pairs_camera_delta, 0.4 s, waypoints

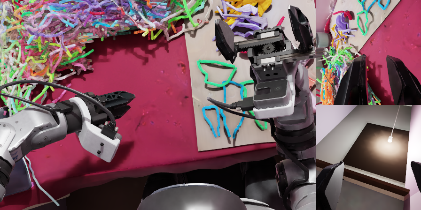R 112 -99 548, -44 -41 -80, 89 -12 -43, 78. L -55 -4 829, 78 -22 59, -32 67 67, 23. Camera 940, -12 -9 -99

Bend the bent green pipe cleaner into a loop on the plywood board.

R: position x=+0 y=+0 z=+0 rotation rx=+0.1 ry=+0.2 rz=-0.4 grip=+1 | L: position x=-3 y=+1 z=-1 rotation rx=+0.0 ry=+0.1 rz=-0.5 grip=+1
